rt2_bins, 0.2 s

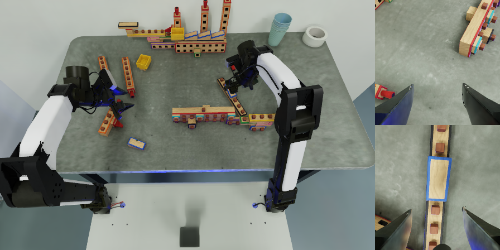R 444 -208 86, 21 11 -97, 45 -89 0, 54. L 334 212 179, 43 -59 -69, -86 -49 -12, 53. Camera -125 -9 823, 48 1 -88, -1 -100 -1

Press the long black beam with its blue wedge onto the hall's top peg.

0 130 129 124 129 127 125 98 128 128 128 128 128 128 100
